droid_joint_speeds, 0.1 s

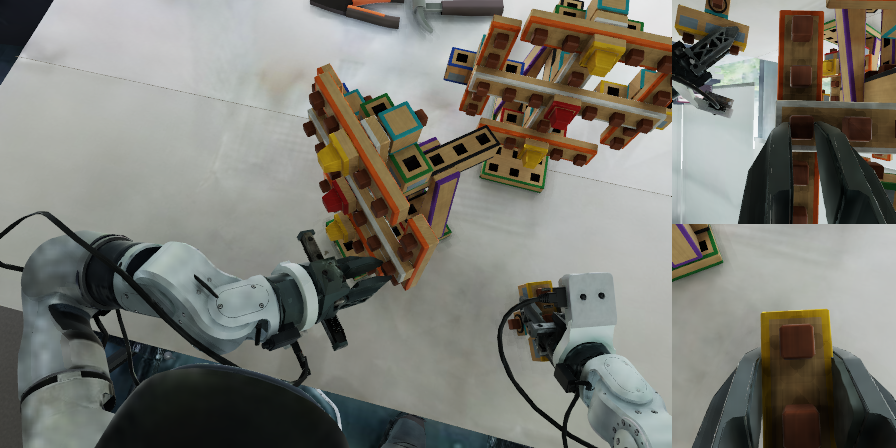R joints 3 -77 0 -17 77 32 3, 292 -246 72, 69 27 -67, 31 -95 -6, 32. L joints -71 49 -41 -43 63 -44 -55, 244 -40 193, 55 -68 -49, 78 63 -1, 13. Camera 90 -33 687, 37 9 -92, 24 -97 0

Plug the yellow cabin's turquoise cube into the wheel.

[0.48, 0.45, -0.23, -0.04, -0.45, -0.77, 0.42, 1.00, 0.00, 0.00, 0.00, 0.00, 0.00, 0.00, 0.00, 1.00]
